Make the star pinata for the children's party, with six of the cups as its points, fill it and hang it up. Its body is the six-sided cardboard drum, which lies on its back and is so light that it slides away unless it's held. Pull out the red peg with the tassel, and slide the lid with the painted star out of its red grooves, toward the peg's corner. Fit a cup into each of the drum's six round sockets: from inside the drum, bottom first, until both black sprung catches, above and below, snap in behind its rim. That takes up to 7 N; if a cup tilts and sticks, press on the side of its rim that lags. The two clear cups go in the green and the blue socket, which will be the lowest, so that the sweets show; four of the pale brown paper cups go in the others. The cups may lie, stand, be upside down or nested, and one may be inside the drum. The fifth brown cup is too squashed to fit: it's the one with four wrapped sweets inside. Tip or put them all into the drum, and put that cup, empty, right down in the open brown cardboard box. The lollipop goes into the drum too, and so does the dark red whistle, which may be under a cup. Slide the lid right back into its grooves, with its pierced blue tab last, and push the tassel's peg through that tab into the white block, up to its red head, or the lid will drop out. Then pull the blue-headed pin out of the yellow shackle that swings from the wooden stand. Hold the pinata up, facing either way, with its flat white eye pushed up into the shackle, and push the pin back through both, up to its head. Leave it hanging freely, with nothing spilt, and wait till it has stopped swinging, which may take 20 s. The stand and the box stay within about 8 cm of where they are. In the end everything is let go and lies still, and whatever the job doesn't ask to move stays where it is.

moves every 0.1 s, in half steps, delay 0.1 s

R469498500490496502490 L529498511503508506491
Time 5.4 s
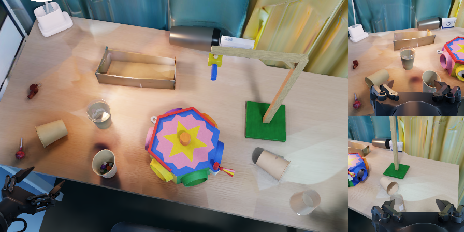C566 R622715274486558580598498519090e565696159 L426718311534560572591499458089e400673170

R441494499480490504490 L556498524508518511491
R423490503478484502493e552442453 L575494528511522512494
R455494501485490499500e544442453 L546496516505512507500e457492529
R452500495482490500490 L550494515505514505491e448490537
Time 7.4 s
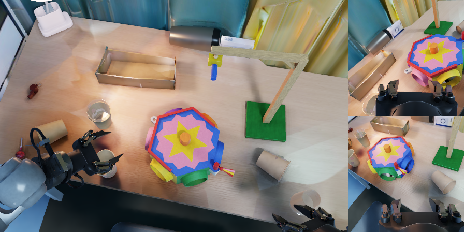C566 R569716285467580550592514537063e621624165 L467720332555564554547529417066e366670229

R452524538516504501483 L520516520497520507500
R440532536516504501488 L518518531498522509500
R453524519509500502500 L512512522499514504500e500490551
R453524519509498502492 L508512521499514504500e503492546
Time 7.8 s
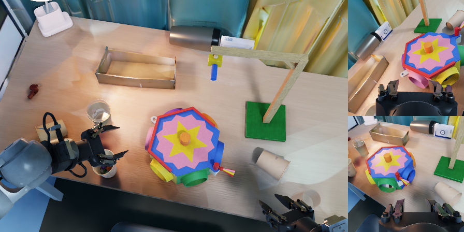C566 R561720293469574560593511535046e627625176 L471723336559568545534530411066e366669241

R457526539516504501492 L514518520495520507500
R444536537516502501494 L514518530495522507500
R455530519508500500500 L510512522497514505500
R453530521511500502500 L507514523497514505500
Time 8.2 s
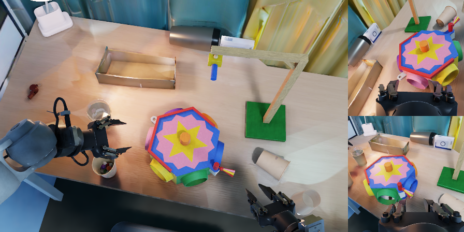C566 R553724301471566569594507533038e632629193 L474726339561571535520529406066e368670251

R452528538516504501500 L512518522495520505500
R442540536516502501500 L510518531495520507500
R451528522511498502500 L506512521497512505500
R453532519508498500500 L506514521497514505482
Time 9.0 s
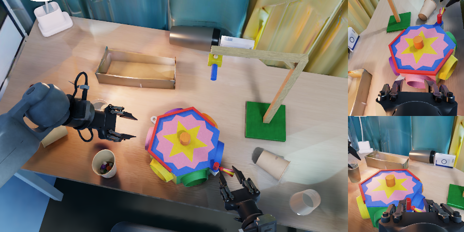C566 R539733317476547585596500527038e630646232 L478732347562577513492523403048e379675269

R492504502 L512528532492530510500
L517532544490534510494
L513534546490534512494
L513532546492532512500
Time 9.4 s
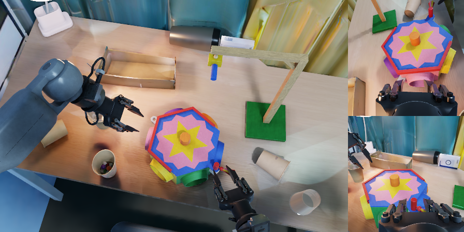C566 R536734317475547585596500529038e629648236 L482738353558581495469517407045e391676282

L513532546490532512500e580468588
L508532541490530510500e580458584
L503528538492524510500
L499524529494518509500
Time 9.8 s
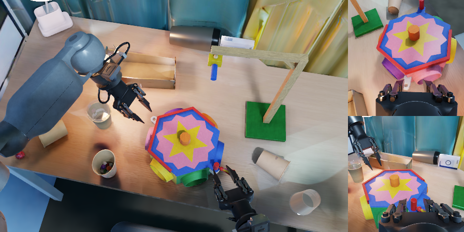C566 R536734317475547585596500528038e629648236 L485743360549584477446509416042e407672299

L499512516497510507500
L499510515497508505500e526466530
L501512514497510505500e533462532
L499512516499510506500
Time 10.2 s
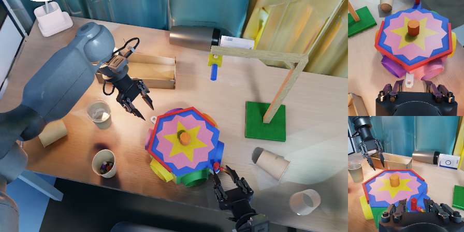C566 R536734317475547585596500528038e629648236 L487746364543585470438504422042e417667306

L498508511497508505500
L498508509496506503500
L502506510498506502500e532474520
L500506510498506502500e532470520
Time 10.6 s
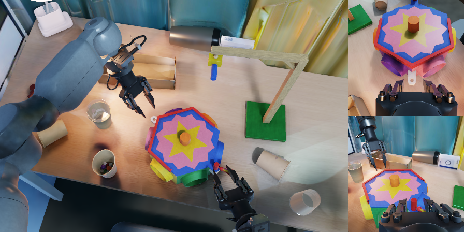C566 R536734317475547585596500528038e629648236 L487748365540585466433502426042e425664310

L494508513499508504500
L495506507
L496502503
L496500503
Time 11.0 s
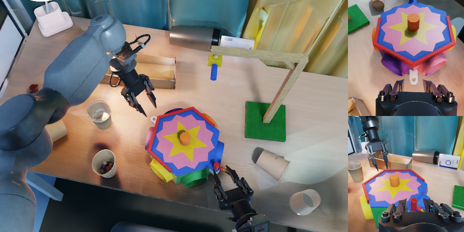C566 R536734317475547585596500528038e629648236 L488749367537585464430500429042e431661312

hold
hold
hold
hold
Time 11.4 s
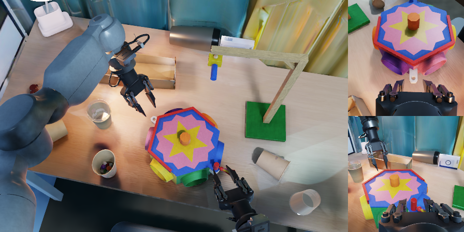C566 R536734317475547585596500528038e629648236 L487749367537586464430500428042e431661312

R498512509498492500500 L505514495
R495522517498482500500 L510528490
R503524524502488500500 L509536486
R508522521 L506534487
R494518513 L504528491
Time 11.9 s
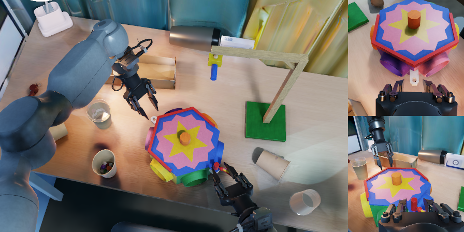C566 R536738320468546583593500536038e629647236 L489753366537586464430500428042e432662312

R493510507 L503516493e503492504
R494504503 L503514495e499488506
L494514499
L499512496
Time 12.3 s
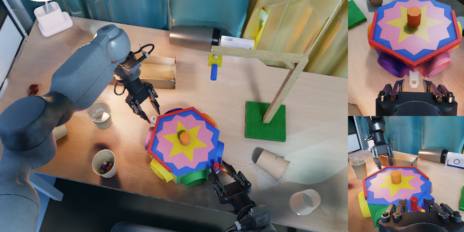C566 R535740322468546583593500536038e628649238 L490757364537585464430500428042e433662312

L503510495
L503514493
L503514495
L503514495
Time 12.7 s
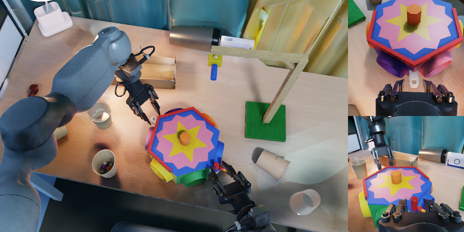C566 R535740322468546583593500536038e628649238 L491758364537585464430500428042e434662312

R500500498500500500462 L499510496500500502460e498494502
R500500500500500500462 L497506496500500502460e496492503
R500498500500500500475 L496500501500500502470
R500498500500500500487 L498500502500500500479
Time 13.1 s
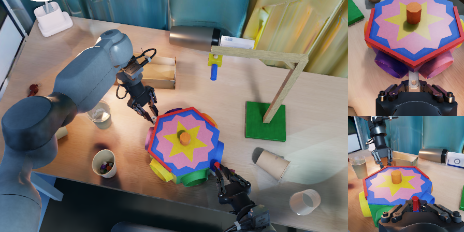C566 R535740322468546583593500536014e628649238 L491760363537586464430500428022e434662312

R500498500500500500487 L498500502500500500479
R500498500500500500487 L498500500500500500479
hold
hold
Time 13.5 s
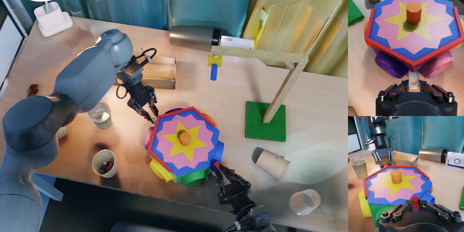C566 R535740322468546582593500536014e628648238 L491760363537586464430500429022e435662312

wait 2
R502482500 L498498502
R502466500
R502454502
R503450504 L493500503
R512446498502496491490 L489502504
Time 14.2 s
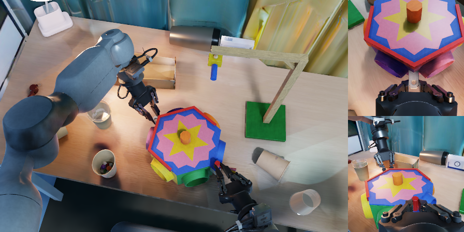C566 R534734321467547582593500537014e630645235 L493759363538585463429500429022e435662312

R522446490505492483490 L485504505
R535470483508488476490 L477508509503498506490
R546502475506484470490 L464512513503496507490e493486505
R553520471504484469490 L452514517502494510490e493484505
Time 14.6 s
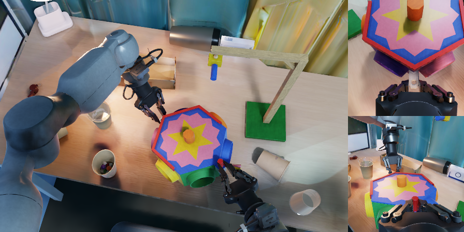C566 R536726319465548581588487546014e632640228 L498758361541583462428503430022e435662312

R557524468502484467490 L439516522503494514490
R561524468500482467490 L436518525503494514490
R563524467498482468490 L436516525503494514490
R500500500500500500490 L500500500500500500490
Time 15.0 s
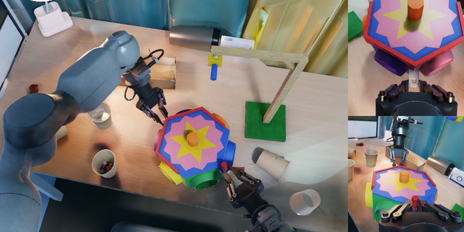C566 R538728315462552577577472558016e633637224 L499757360541583462428503431022e435660313

R500500500500500500485 L500500500500500500490
R451500481502472491500 L517494493
R508506490500494492500 L507498495
R506502501
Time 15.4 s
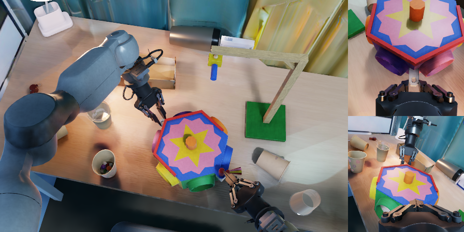C566 R538728314459553574572468562000e634635220 L497758360540583462428502431022e435660313

L504500499
L506500499
L506500499
L504500497e500500500
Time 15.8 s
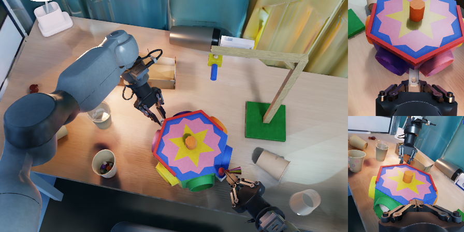C566 R538728314460553575572468562000e634635220 L497758361540583462428502431022e435660313

L502500498e500500500
Le500500500
Le500500500
L504498499
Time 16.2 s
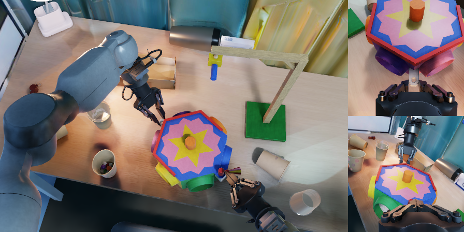C566 R538728314460553575572468562000e634635220 L497758360540583462428502431022e435660313

L504498499
L504498499
L504498499
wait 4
L491502504501496504490
L481504506502492508490
L474504505500490510490
L476502503500490508490
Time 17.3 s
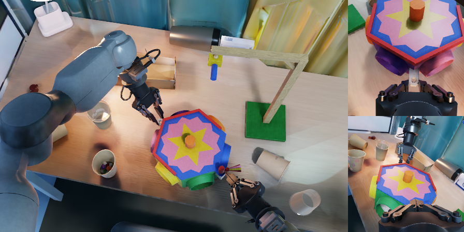C566 R538728314460553575572468562000e634635220 L495758361539585463431500428022e432659313

L478504502500490508490
L476506503500490508490
L486508503501496504490
L494510501e505490505
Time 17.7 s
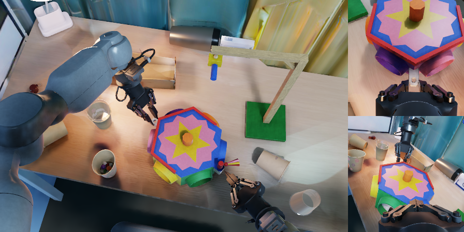C566 R538728314460553575572468562000e634635220 L490759362537587466436497423022e429658313

R500500500500500500536 L498508500500500500521e507490505
R500500500500500500536 L494504501501500504521
R500500500500500500528 L496502503500498502518
R500500500500500500509 L496502499500500500505
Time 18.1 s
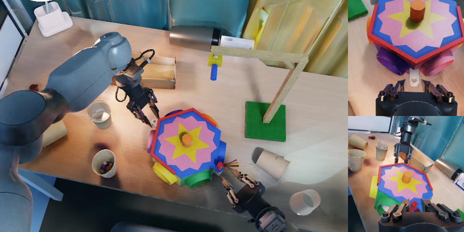C566 R538728314460553575572468562031e634635220 L490760362537587466437497423039e429657313

L496504499
L498504498
hold
L498504498
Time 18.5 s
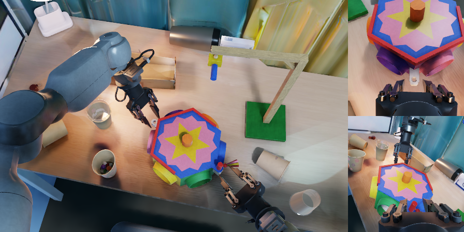C566 R538728314460553575572468562035e634635220 L490760362537587466436497423041e428656313

R501506504498504509500 L494474501
R503512507493510518500 L493444503
R505516507494510520500 L496430509
R502514508494510520500 L506430499
R503518507492512520500 L512430489
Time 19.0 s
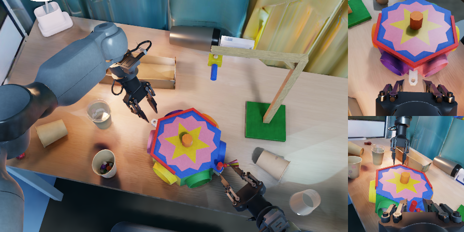C566 R539730315459551575579478558035e634636221 L489750363537587466437497422041e424651314

R502514508494510520500 L512432489e477448507
R502514508494510520500 L526442479500500500500e478450504
R503516507494512522500 L532454467500498502500
R502514508496510519500 L537464460500498498500
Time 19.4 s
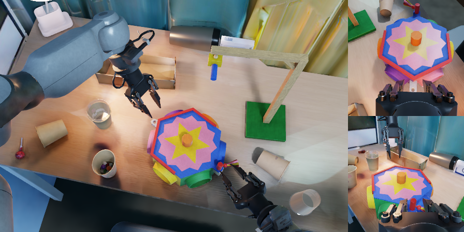C566 R540733317458548577585493552035e633637223 L493737360538587467438497421041e418643315

R500510502496504509500 L543480457499496496500
L550492454499494496500e487484498
L554498451499494496500e494486499
L549500450500494498500
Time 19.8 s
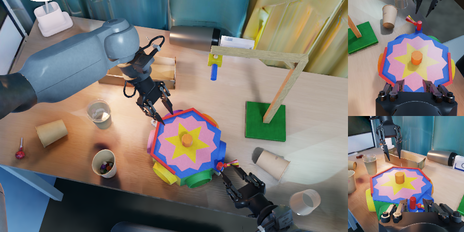C566 R540735317457548577587499549035e633639224 L503733352542585469442499419041e415640314

L549500448500494498500
L549500448498496498500
L551500449497494496500
L555502448499492496500
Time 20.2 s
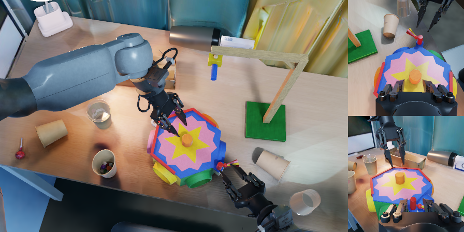C566 R540735317457547577587499549035e633639224 L513733343545585471447499415041e414639314

L551500447499494496500
L544510453
L535520463500498498500
L530522468
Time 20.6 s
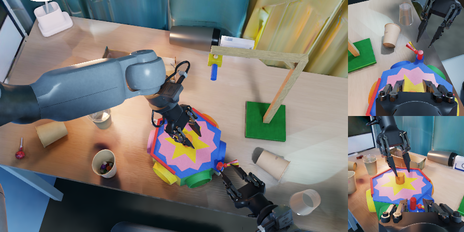C566 R540734317457547577587499549035e633639224 L523734334548584473450501413041e415641314

L520516478498498498500
L515516485
L508520490
L506520491
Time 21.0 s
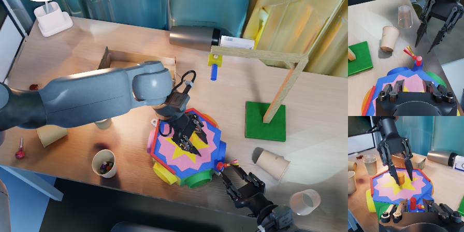C566 R540734317457547577587499549035e633639224 L527737330549583473451500413041e416644314

L503518495
L502516498
L502514498
L502514498
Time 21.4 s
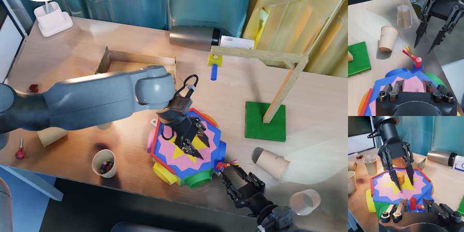C566 R540734317457547577587499549035e633639224 L528739329549583473451500413041e418646314

L501514496
L501516496
L500512498
L498508500
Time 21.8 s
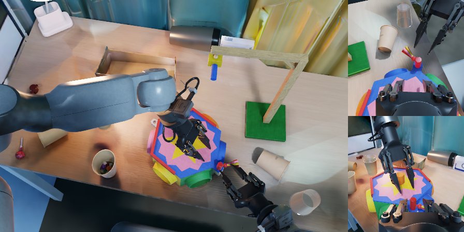C566 R540734317457547577587499549035e633639224 L529741328549583473451500413041e418647314

L498504502
L498504500
L498504500
L498504500
L498504500
L498504500
L498504500
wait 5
R491512508500500502500 L500506500
R483524516 L500510498
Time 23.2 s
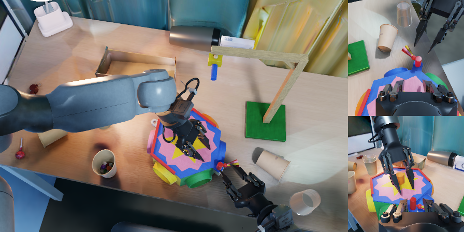C566 R540735318457547577587499549035e633639225 L529742329549583473451500413041e419647314

R481530518 L502514498
R483528518 L502512498
R490518510500500502465 L500508500
R494508503500500502465
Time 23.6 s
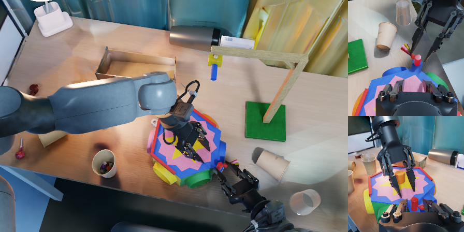C566 R537739321457547577587500549030e631642231 L529744328549583473451500413041e419648314

R500504498500500500477
R500504500500500500486
R500504500500500500486
R502504500500500500486
R502492498
R500480498
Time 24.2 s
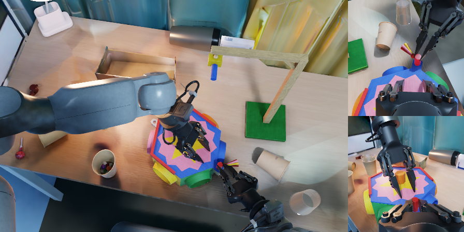C566 R537739321456546577587500549015e631643232 L529745328549583473451500413041e419648314

R500470500
R500468502
R502472502
R500476502
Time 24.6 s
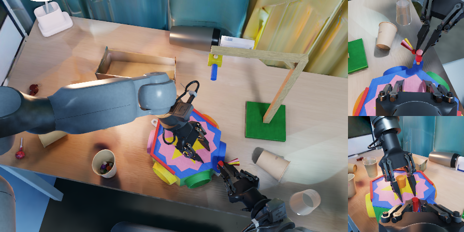C566 R537734321456547577587500549015e632640229 L529745328549583473451500413041e419648314

R500480502
R500488502
R502490502
R502490500
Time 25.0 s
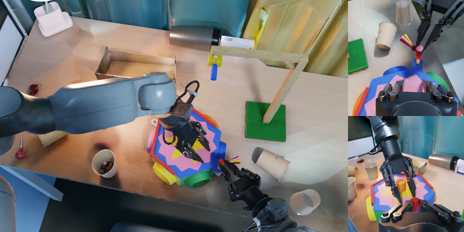C566 R537731321456546577587500549015e632639227 L529745328549583473451500413041e419648314

R500488502
R500488502
R500488500
R500492500
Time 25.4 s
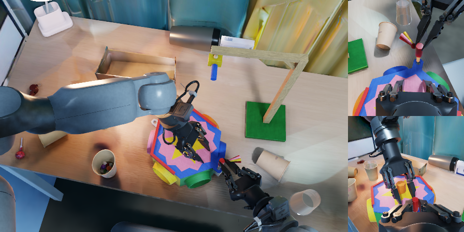C566 R537729321456547577587500549015e633638226 L529745328549583473451500413041e419648314

hold
hold
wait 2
R522496490502492491490 L500470500
R545494479503484483490 L500442500
